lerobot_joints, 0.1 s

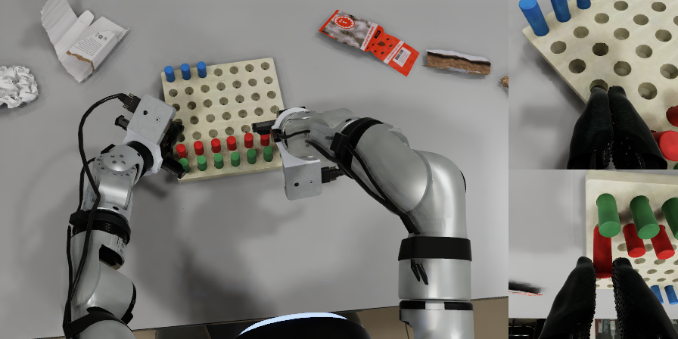R joints -91 -27 126 28 -21 -19 24, 383 -58 62, 40 6 -91, -8 100 3, 12. L joints -45 25 -41 55 -31 15 -26, 424 106 24, 64 -49 -59, -61 -79 -1, 0. Camera 7 31 963, 34 -4 -94, -11 -99 0
{"right_j1.pos": -90.7, "right_j2.pos": -26.7, "right_j3.pos": 125.6, "right_j4.pos": 28.3, "right_j5.pos": -20.8, "right_j6.pos": -19.4, "right_j7.pos": 23.8, "right_grip.pos": 15, "left_j1.pos": -45.1, "left_j2.pos": 24.6, "left_j3.pos": -40.9, "left_j4.pos": 55.2, "left_j5.pos": -30.8, "left_j6.pos": 15.1, "left_j7.pos": -26.5, "left_grip.pos": 0}

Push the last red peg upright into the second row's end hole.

{"right_j1.pos": -89.3, "right_j2.pos": -25.6, "right_j3.pos": 125.9, "right_j4.pos": 29.9, "right_j5.pos": -21.1, "right_j6.pos": -18.6, "right_j7.pos": 23.2, "right_grip.pos": 0, "left_j1.pos": -44.5, "left_j2.pos": 24.4, "left_j3.pos": -41.2, "left_j4.pos": 55.3, "left_j5.pos": -30.8, "left_j6.pos": 16.0, "left_j7.pos": -26.3, "left_grip.pos": 0}
